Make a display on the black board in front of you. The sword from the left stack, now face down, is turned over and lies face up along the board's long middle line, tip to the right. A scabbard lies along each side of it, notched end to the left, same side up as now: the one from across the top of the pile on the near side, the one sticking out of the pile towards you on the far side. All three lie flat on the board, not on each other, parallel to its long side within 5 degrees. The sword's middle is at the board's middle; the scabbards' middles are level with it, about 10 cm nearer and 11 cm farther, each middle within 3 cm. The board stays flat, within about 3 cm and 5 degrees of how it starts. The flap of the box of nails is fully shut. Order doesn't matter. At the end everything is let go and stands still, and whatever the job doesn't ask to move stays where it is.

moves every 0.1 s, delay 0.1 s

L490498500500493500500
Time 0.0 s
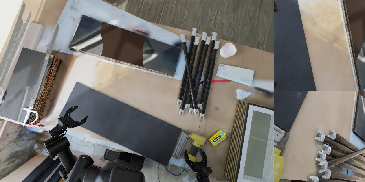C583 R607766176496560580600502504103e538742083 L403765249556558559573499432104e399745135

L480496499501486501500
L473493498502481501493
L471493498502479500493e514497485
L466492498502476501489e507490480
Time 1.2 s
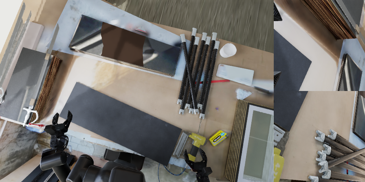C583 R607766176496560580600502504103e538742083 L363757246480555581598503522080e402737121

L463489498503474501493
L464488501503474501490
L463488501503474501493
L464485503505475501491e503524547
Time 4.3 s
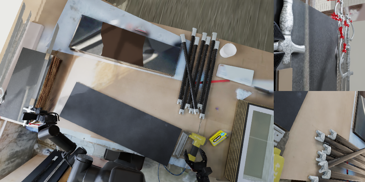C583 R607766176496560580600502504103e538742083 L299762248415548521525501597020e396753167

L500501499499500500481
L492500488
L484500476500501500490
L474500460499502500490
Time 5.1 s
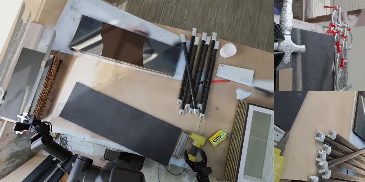C583 R607766176496560580600502504103e538742083 L287762232416549525529501596020e392749155

L493500488499499501519
L499500496500500500517
L500501498500500500508
L500501497
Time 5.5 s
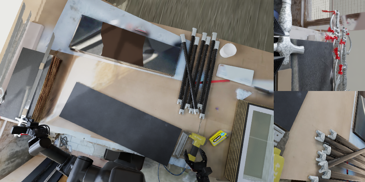C583 R607766176496560580600502504103e538742083 L284762228416548525529501596036e392748152

L500501498
L500501498
hold
L504487497
L508475496
L510470491492505504500
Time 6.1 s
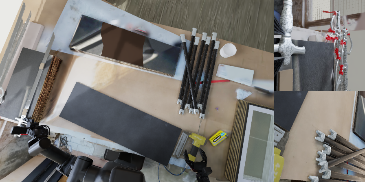C583 R607766176496560580600502504103e538742083 L286760227416549524529502596038e391748151

L511473487484511508500
L511482481478515510505
L510489478475516511505
L510494476473516511507
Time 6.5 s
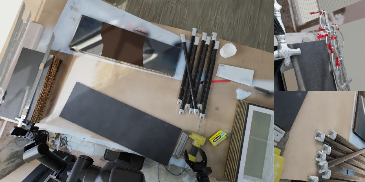C583 R607766176496560580600502504103e538742083 L291751223416546528542525587040e387741141

L512497476473517510500
L512497476473517510505
L512497475473517511500
L513498477473517511505
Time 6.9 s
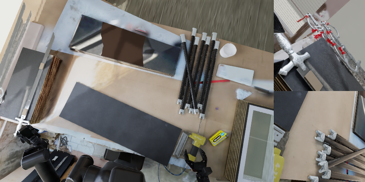C583 R607766176496560580600502504103e538742083 L295749215416544532554559561046e383723123

L513499475472517511500
L513498476472517510506
L513498475472516510500
L511498477475515509505
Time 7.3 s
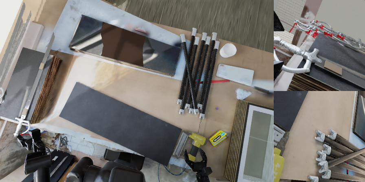C583 R607766176496560580600502504103e538742083 L300748207417543537552582522051e381699111

L510500479478513508500
L507500482483510506500
L507501486486508504500
L504500490492504503500e500473504
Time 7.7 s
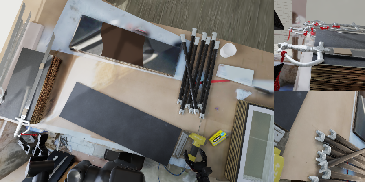C583 R607766176496560580600502504103e538742083 L303747201419544539544589491055e381679109

L502501495496501501500e499485503
L501502499
hold
hold
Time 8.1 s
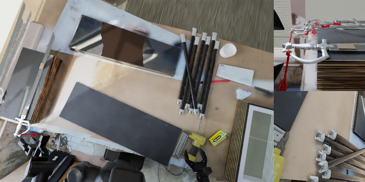C583 R607766176496560580600502504103e538742083 L304747199419544539542589486055e380673110

hold
R485497508504496495500 L497507504502501505500
R470493517507493491500 L493514506503501510500
R454492524510490488500e466486484 L490528509505500515500
R448491527512488485500e475470470 L487534513506500520500
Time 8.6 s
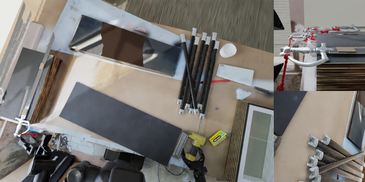C583 R600763181496554584599491510103e532741082 L301749201415533540531594488055e378680112

R439493526512486485495 L484542518507500520500
R434494528512486485495 L479542521507500520500
R434491530513486484494e493480484 L466529525505500513494
R433490531513485484500e501487489 L455517528503500505494
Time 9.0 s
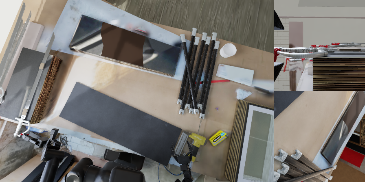C583 R579758194493539592590464523100e524732074 L292762206409504542502600497055e371702122

R434490531513484484500 L453502526502500503494
R435489531514485484500 L459498521
R437488532515486484500e519507503 L469497517
R437486534515485484500e528510505 L475497513
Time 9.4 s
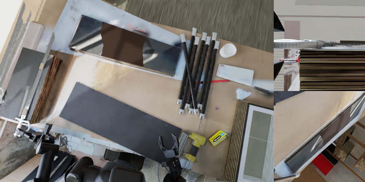C583 R554754207483525595572437530097e524731073 L276765215409500542499600498049e366709133

R434488532514483483494 L487499508500500500460
R436485533515485483494 L495499503500500500460
R437484534515486483493e529524525 L500500501500500500461e502504499
R437483534515485483495e537525530 L499500500500500500479e503504498
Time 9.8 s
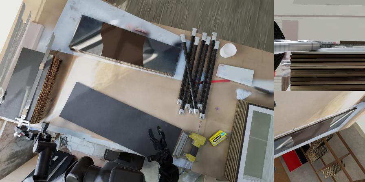C583 R529749220468513594546416528092e533738079 L271764217409500542499600498018e364709136

R435485532515484482500 L500501499501499499486
R437483533516485483500 L500501499501499499486
R437482533516485483500e524528556 L503488498501500499486
R438481534516485483500e527524563 L507474496
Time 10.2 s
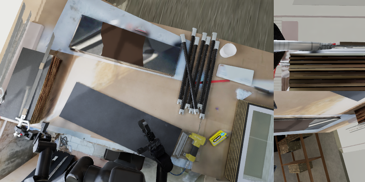C583 R505745233452506587517403516089e543749095 L271764217409500542499600498015e365709135

R437483533518485481494 L517453491500503501490
R438483533520485481494 L525442487501506502490
R439482531522485482492 L534441485501509502490
R442482531525486482494e515501574 L538443485500510501490
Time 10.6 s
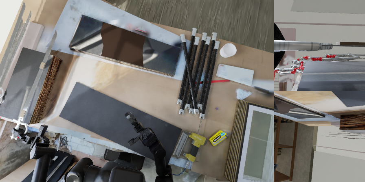C583 R481740246436501577489401492084e549756120 L280748215412501547501600499015e368698125

R448485527527487484493e517494568 L548454500500514500490
R453489523528488484495 L554462513501518500490e525460474
R462492519529490486494 L558477525502520498490e518470484
R467490515530490489500 L556484528502520498490
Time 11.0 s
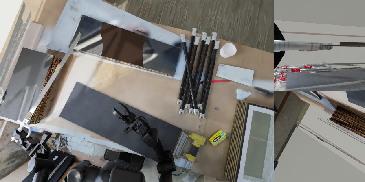C583 R462735257423490563472417452077e554755145 L300733217424502565503600500015e376681113

R474494512531491491494e507485540 L555491534502520498490
R478495510531492492495e506485537 L556495536502520497490
R480500507531492491493 L556497538502520497490
R481498508531492493495 L558497540502521497490
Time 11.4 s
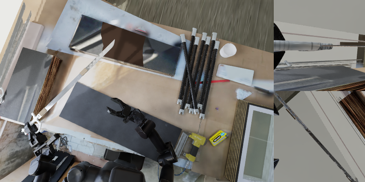C583 R452731261414476545471451418071e554750160 L323730230446503584507600501015e377674113

R483497508529493494494 L557498540502521497490
R484498508527494494500e485481536 L558498540502521496490
R488499507521495495500e490481532 L558497541503521496490
R490501505515496495500 L558496541503521497490e483513517
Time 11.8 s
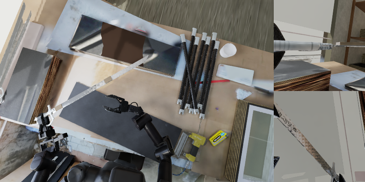C583 R446730264408469525477489403065e548745171 L346730246472503596512599500015e372673118

R494500503507498498500 L557496541503521497490e482518520
R497500501 L557493542504521496490
Re507493507 L558493542504521496490
Re509492508 L559493542504521496490
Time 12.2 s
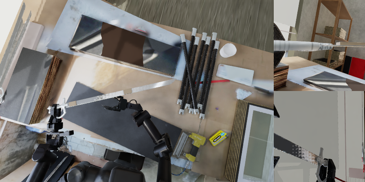C583 R444729265407469520479499402064e546742177 L368730261501502600517599498015e365678128

R500503499 L554494538504520496490
L550493535503518497490e483523536
L540494529503514498490e488521530
L533491525504512497490
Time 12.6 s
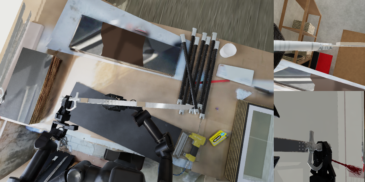C583 R444730264407469520480499402064e548740178 L389730274527500596520598495015e357684141

Re504495505 L519494514502507498490
Re504495505 L507495506
R499502500 L500495502
L500495502
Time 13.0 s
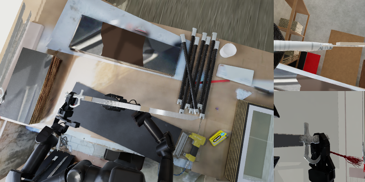C583 R444730264407469520480499402064e549739179 L395730278535498594521598494015e355687148

L500494502
L500494502
L500494501
L501495501
L501495501
L500495501
L501495501
L501495501
L501495501
R495487498500499500490 L501495501
R490474496499498501490 L501495501
R490468496499498501490 L501495501
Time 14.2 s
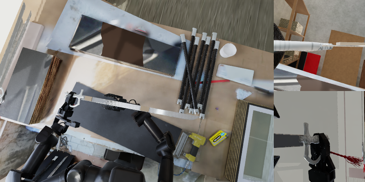C583 R442727264407469520480498402060e550738180 L395730279535498594521598495015e355687148

R493472498500499500495 L501497501
R498483500500500500460e507491507 L500498500
R500493500500500500460e505493505
R500502499501499499460
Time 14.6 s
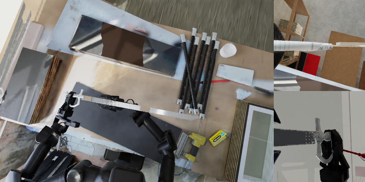C583 R440718264407468519481497402039e552735182 L395729279535497594521598495015e355687148

R500502499501500500469
R500501499500500500469
R500501499500500500469
hold
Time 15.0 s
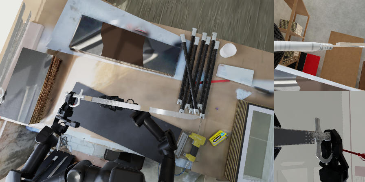C583 R440718264407468519481498402032e552735183 L395729279535497594522598495016e355687148

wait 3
L500499500500500500540
L500499500500500500540
L500501500500500500535
R500497500 L499504500499500500517
R501496501 L499505500499500500505
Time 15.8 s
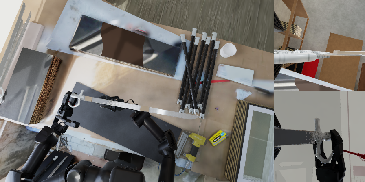C583 R440719263407469519481498402032e552735182 L396727279535495594522597497051e355687148

R501496501 L499505500
R501497500 L500505499
R501497501 L500506499
R501497501 L495507486
R500497501 L490507472
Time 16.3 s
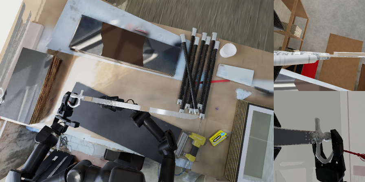C583 R440719263407469519481498402032e552735182 L396726279535494593523597497054e356687146

R500496501 L481510454498498501500
R500496500e504494504 L476511442498498502500
R501496502494502502490e508495502 L480492454495501506500
R501497505489503502490 L484473472493504510500e520469469
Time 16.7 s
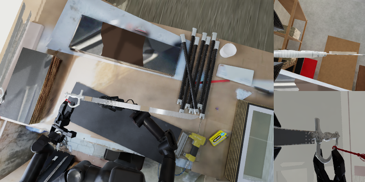C583 R440719264407468520480495402032e553735182 L390726262536495593522597497054e360681135

R500498506481505504490 L495453500494507513500e511469488
R500497507476508507490 L500446519495507514500
R501498505473508509490 L507446526495508514500
R500499503472508509490 L508451526495508513500
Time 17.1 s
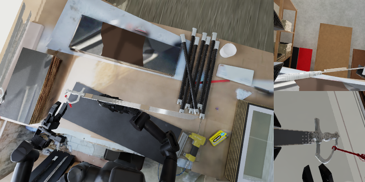C583 R440720268412471538472465410032e556736180 L389706263545507589506599489054e364670131

R499501502472508509490 L506464520496506511500
R499502500472507510490e499509490 L504475515497504509500e495491514
R498504498472507510490e497509490 L501492508497502505500e497499507
R497506496473507509490 L499499504
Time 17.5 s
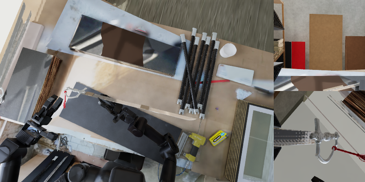C583 R441722270422481560469428437032e555741174 L392692269550517585493599485054e363663136

R495508494473506511490 L498505501
R495507494473506512490 L498504501
R496510493472506512490 L498505501
R495512491472506512490e484511488 L498504500
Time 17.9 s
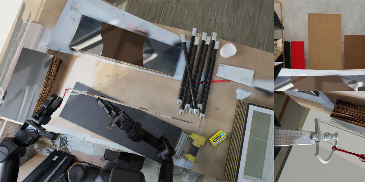C583 R439729269430498572476406475032e550746169 L393691270551518584492598484054e362663137

R494514489472506513490e483509489 L498503500
R492517486473506512490 L498503501
R490520482473505512490 L498503501
R490521481472504513490e480508487 L498503500
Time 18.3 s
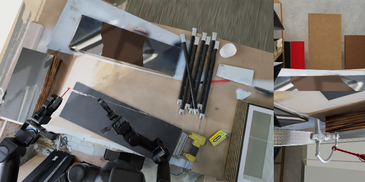C583 R438737265436518575492402517032e543750164 L393691270551518584492598484054e362663137

R492522482472505514490e484505490 L498503500
R491523480473505513490 L498503501
R488526476473503513490 L498503501
R488526476474503513490e500498505 L498503500
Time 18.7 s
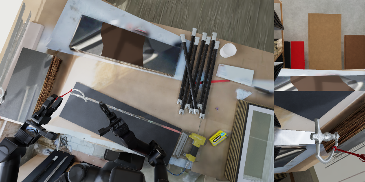C583 R436750258437537568513418556032e537753160 L393691270551518584492598484054e362663137

R490528476474503513490e501498504 L498503500
R491528476474503512490 L498503500
R492530476474503513490 L498504501
R491531477474503514490 L498504501
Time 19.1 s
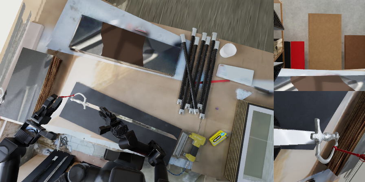C583 R432763247432550554529451582032e537753159 L393691270551518584492598484054e362663137

R491534476473503514490e497505487 L498503500
R493537477473503514490 L498503500
R496541484480503510490 L498503500
R497547489487502507490 L498503500
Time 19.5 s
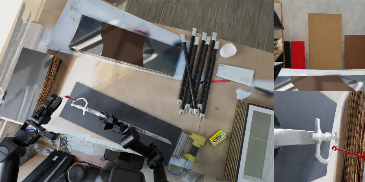C583 R428778237424553537538490592032e535755154 L392691270550518584492598484054e362663137

R497537494494501504490e507501496 L499503500
R499527497e510499504 L499502500
R500511502
R498500502
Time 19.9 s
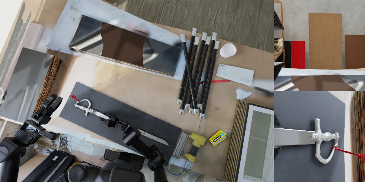C583 R428793234422553534540501592032e536756151 L392692270550518585492598484054e362663137

R497497500
R498497500
R498497500
R497497500
R497497500
R498497500
R498497500
R497497500
R497497500
R498497500
R498497500
R497497500501499501515
R497497500501499501515
R498497500501499501513
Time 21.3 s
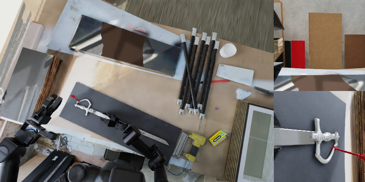C583 R428793235422552534540500592036e537756151 L392692270550518585492598484054e362663137

R499499499500500500506
hold
hold
hold
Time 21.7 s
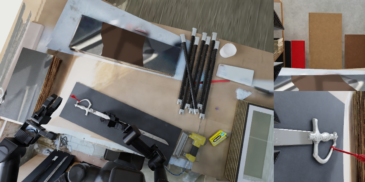C583 R428792235422552534540500592045e537756151 L392692270550518585492598484054e362663137

hold
R502486499
R504472498
R519459501501501500500
R535454506501504500500e525496507
